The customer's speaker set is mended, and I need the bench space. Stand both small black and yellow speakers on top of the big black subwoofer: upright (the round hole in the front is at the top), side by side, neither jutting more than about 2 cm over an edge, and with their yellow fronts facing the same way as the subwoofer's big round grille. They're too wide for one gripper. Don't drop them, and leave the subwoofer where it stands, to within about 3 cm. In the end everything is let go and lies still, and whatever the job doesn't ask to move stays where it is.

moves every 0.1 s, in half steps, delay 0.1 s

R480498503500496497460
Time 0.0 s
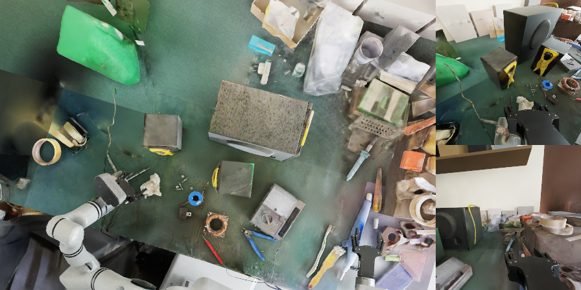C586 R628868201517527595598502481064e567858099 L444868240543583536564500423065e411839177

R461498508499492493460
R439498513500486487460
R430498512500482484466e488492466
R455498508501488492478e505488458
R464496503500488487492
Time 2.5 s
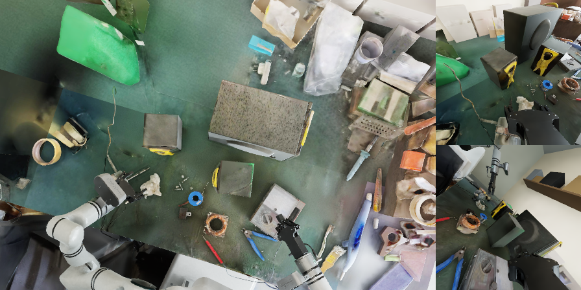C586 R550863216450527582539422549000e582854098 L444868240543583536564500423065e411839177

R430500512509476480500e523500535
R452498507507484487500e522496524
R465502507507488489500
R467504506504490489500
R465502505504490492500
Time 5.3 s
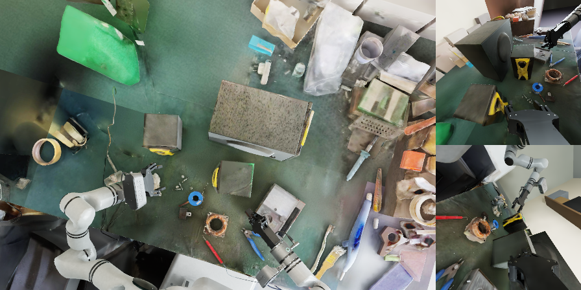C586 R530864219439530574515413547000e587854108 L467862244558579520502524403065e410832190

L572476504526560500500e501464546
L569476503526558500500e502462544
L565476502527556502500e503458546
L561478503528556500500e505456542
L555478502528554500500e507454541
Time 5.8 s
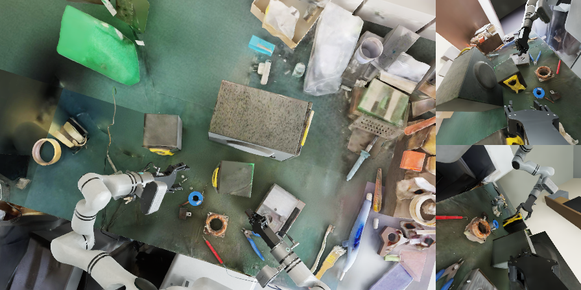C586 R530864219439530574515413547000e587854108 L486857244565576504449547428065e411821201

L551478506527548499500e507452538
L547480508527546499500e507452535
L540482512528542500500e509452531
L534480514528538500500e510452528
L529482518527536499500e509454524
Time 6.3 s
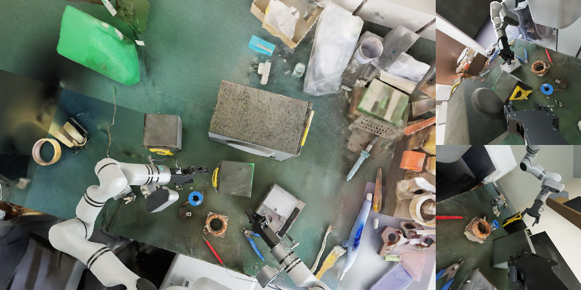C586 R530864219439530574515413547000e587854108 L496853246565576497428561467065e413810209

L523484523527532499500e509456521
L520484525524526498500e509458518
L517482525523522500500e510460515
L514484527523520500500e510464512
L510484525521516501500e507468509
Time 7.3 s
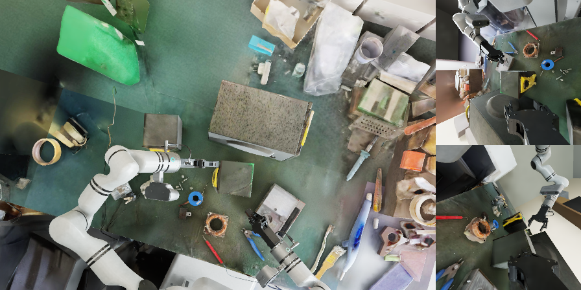C586 R530864219439530574515413547000e587854108 L501848255565576501424564508065e416796214

hold
hold
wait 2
R498502501 L502508506
R497504505 L506518513
R495504507 L508524517497502500500
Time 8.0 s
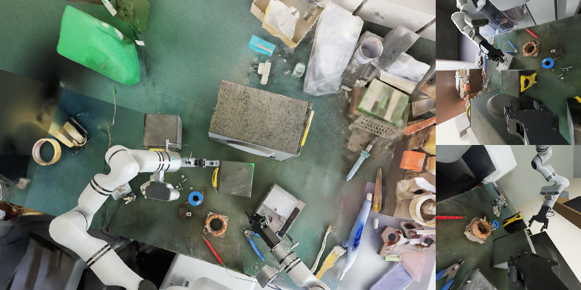C586 R530864219439530573515413547000e588854108 L502849256565576501424564509065e417797215

R495504507 L508526517
R495504507e511496507 L508526514
R498504507e513494507 L508526514
R501504507 L508524514
R498504507 L510524515
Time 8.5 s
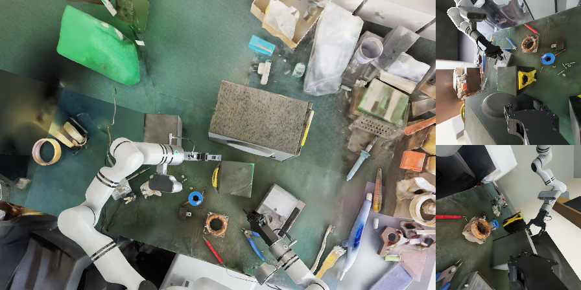C586 R529866221439530573515413547000e588854110 L504856261565576500424564509065e421801218

R495504507 L510526510498502501500
R495504507 L511528507
R497504505 L510530503497502500500
R495504507e511496507 L510530503497502500500
R495504507e512494508 L511530504497502500500
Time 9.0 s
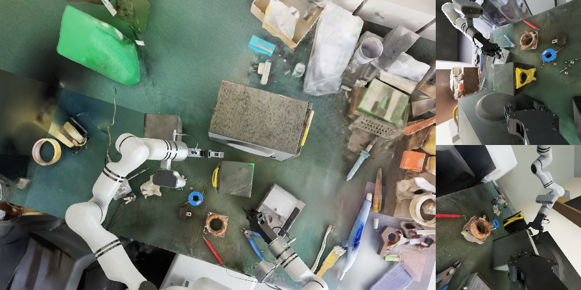C586 R527866222439529573515413547000e588854111 L506863263564576498424564510065e425804220

R498506507 L512530503
R498506507 L510530503496502501500
R499504506 L507520502
R497502510 L509516493496502501500
R497504515 L512520483496504501500
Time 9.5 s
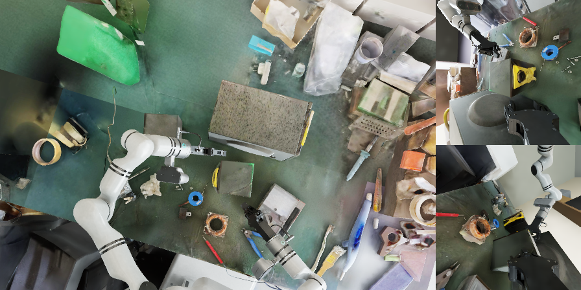C586 R527868224439530573514413547000e589854114 L508868263564576495424564509065e428808221

R497502518e511494520 L509524483496504501500
R504500517e515492516 L501516482493498498500
R510498515 L492508481490490497500
R516498513500504500500 L485506478486482496500
R518498513 L480506475485478494500
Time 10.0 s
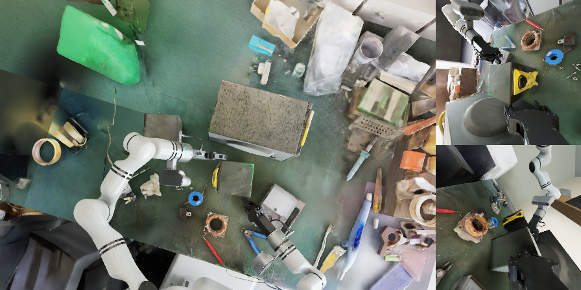C586 R528868228439530574515413548000e591853117 L508871259566575494425566501065e425810219

R521500517500504500500 L480506472483476491500
R522500518500506500500 L481506469484476490500
R517500515 L486506473488482492500
R519500518500504500500 L488506472487482490500
R523502523501504502500 L489506468486480488500
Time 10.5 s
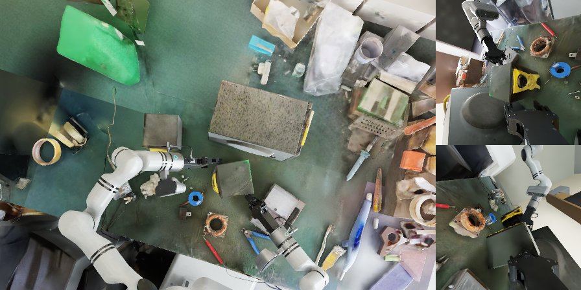C586 R532868231441530575516413547000e592852118 L504871254573569500433571479065e415813210

R522502521501504502500 L491506469488482489500
R519504521500504500500 L493506472490484490500
R520502522500504500500e514490514 L496504473491482489500
R522504524e514490514 L496504473491482489500
R515504516500502500500 L497504480494488492500
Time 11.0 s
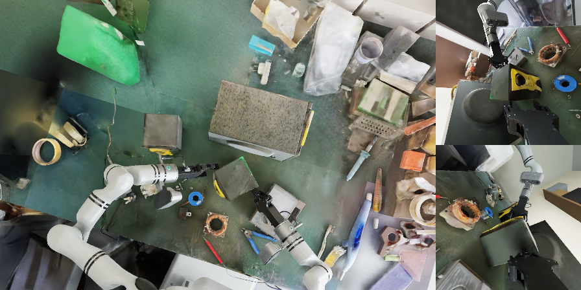C586 R537869237443529577518413546000e593851122 L502872248579561509446575463065e406816199

R511502517500504500500 L500504477494486489500
R512500521 L502504470493480485500
R511498520500504500500 L500506472493482488500
R505496519500504500500 L500508472494482487500
R503494523502504499500 L503506469496480485500
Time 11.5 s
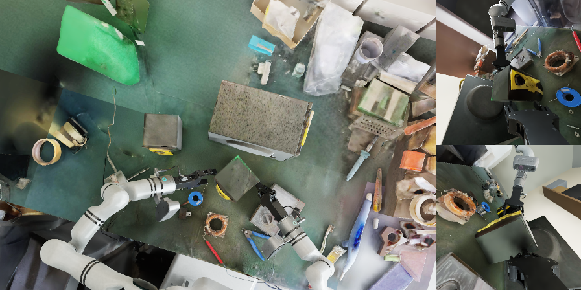C586 R539870241446530579519413546000e593851124 L503872244583553518459579454065e402820188

R501496517 L501506476497486490500
R498496514 L504504479498490491500
R497494515501502502500 L507504479498486488500
R504496502501504502500 L499504493497490493500
R507500487e510496484 L492504509
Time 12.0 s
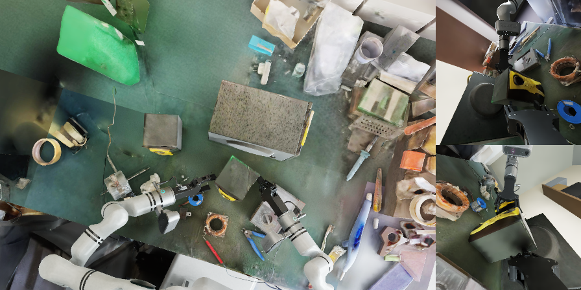C586 R540869244448529580520413545000e593850126 L503873239584547527472581448065e401824178

R512504480e514496479 L488500520
R518504483498504501500 L489498519
R508502484 L498498514
R500504484500504500500 L506500513
R496506485 L508500514
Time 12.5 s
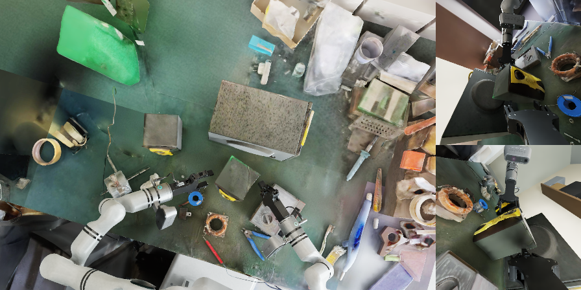C586 R542870240449529581522413545000e594851122 L501873244584547527472581448065e401825179

R494504487 L507500512
R494502489500504500500 L509500511
R495502491 L506500511
R495502491 L505500509
R497502493 L505502509
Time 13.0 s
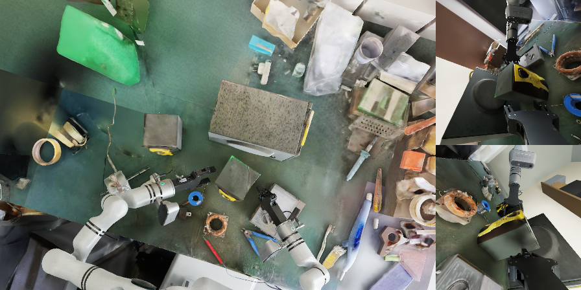C586 R540871237451530582522413545000e591853118 L503872247584546527472581448065e403825183

R497502493 L503502507
R497502493500502500500 L502502509
R498500494 L502502509
R495500494 L503502507
R497502493500502500500 L504500505
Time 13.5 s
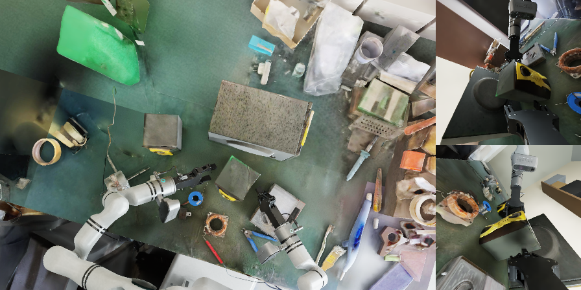C586 R539872236452530583522413544000e590853116 L504872249584547527472581448065e403825184

R497502493 L504500505
R496502495e508496494 L502502506
R496502495e509494495 L502502506
R501500494502502499500 L502502506
R498500494 L502502506
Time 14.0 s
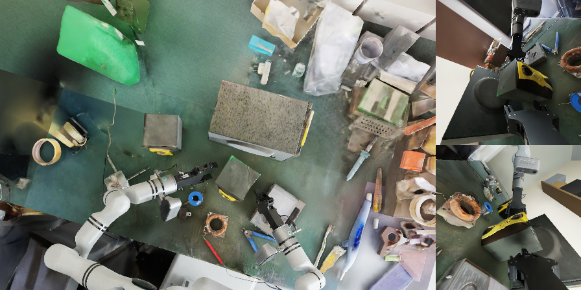C586 R539872234453530583523413544000e590854115 L505872250584546527472581448065e404825186

R498502494 L502502506
R498500494 L504502505
R499498496 L502502503
hold
hold
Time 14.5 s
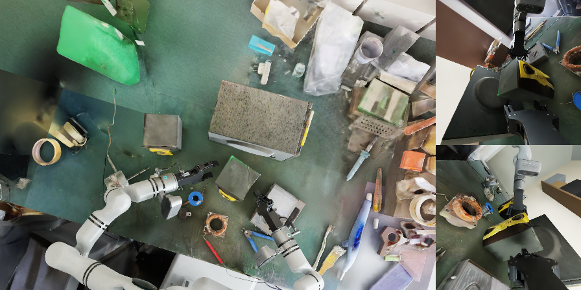C586 R538873233453530583523413544000e588854113 L505872251584547527472581448065e404825187

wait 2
R497502500500504503500 L507502502502500503500
R496502498498506507500 L511504504505502506500
R493502501498504507500 L514500504505502506500
R491502505 L512500503504500505500
R492504506498502501500 L511500501
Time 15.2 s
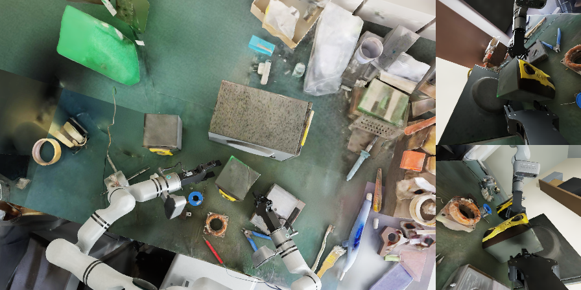C586 R537873233455529584527414544000e586855113 L508873251583549528469581449065e405824189

R492504506498502501500 L510502503502502503500
R495504504e508496504 L507500502
R497502502e517494505 L504498499
R497502502 L505498496
R495500504 L506498495
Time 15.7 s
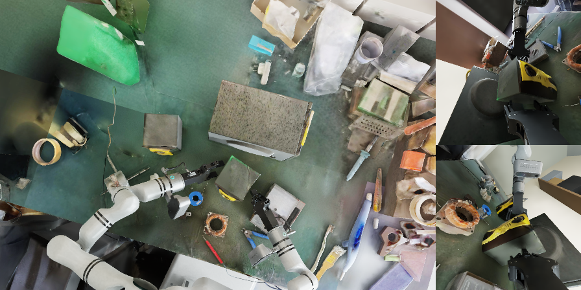C586 R536874234455529585528415544000e586856114 L510873251582550527468580450065e405823191

R495500504 L503498498
R496500501 L505498496
R496500501e514494504 L505498493
R496500501e515494506 L507498492
R496496501502498499500 L507498492
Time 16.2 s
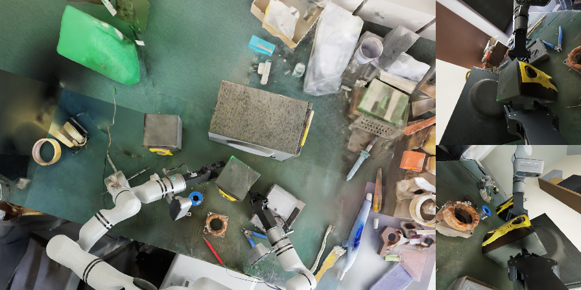C586 R534873235455529585528415544000e586855115 L510873251582550528468581450065e405823191

R496498501 L507498489499504498500
R496498501 L508498488
R494498499 L510500487
R494498499 L510498484
R493496501e509496505 L512498483
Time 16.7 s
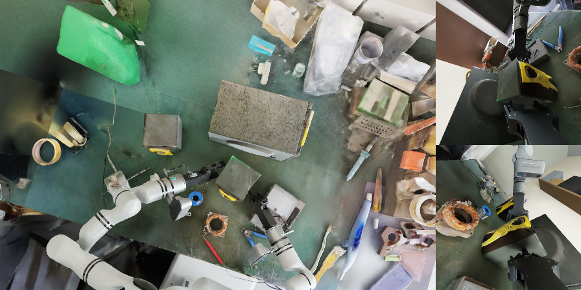C586 R534873235455529585529415544000e587855115 L510873251582550529468581451065e405823192

R492496499500498503500e512494506 L512498480496506498500
R492496499 L512498480496506498500
R490498500 L512498480496506498500
R490498500 L511498481
R492496499 L512498480
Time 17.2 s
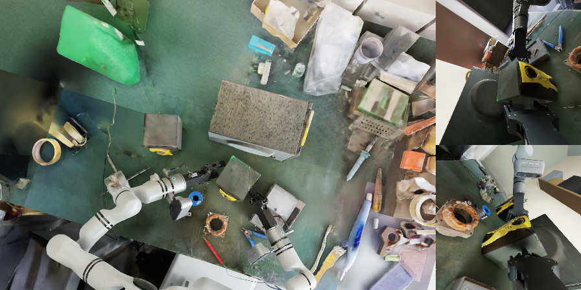C586 R534873235455529584529415544000e588855115 L510873251582550528468581451065e405823192

R492496499 L512498480
R492498499 L512498480
R492498499 L512498480
R492496499 L512498480
R492496499 L512498480
R487494500 L517496476498506497500
R483492504502498503500 L522496473498506497500
R481478502 L523484471498506497500
R480466501504496505500 L523472468496506495500
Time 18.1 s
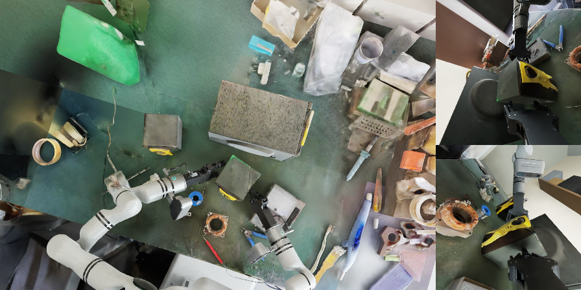C586 R534873235456529585528415544000e588855116 L510873251582550529468581451065e404820192

R480448498504494505500e507496512 L523454468496508495500
R480434498504494505500 L522440470498506497500
R479418496504494502500 L520422471498506497500
R476408496502492503500 L519412472500506497500
R475394497502490503500e524482550 L514400473499504496500
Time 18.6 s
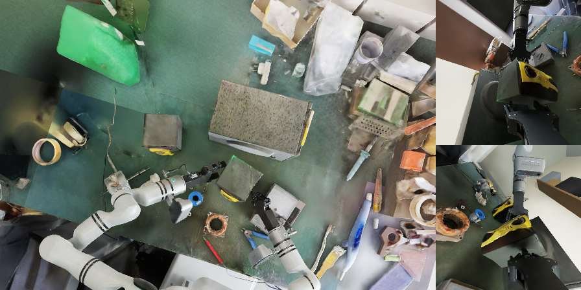C586 R535860235455529584529415545000e590853120 L511860250581550530469581450065e402810193

R471388495504490502500e533472561 L512394473499502498500
R468386495506488501500 L509392473498500497500
R467388493503488500500 L504394473499500498500
R462388494501486502500 L503396475498498497500
R459390494503484500500 L500398477499498498500
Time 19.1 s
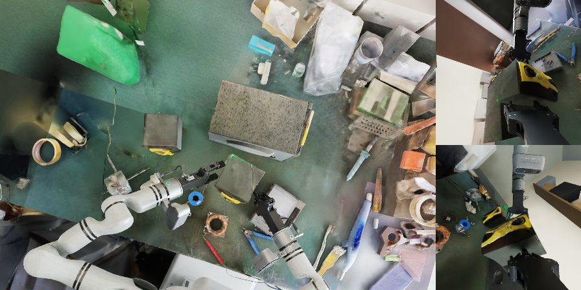C586 R534835237452530583527415546000e597844136 L509834250580549534472581449065e400791191

R457390494503484500500 L495400478497496500500
R453390496502484499500 L492400481496494498500
R451394503502484499500 L490404485496492498500
R451394506502482499500 L490406490498492497500
R452408507502484499500 L492418493498492497500
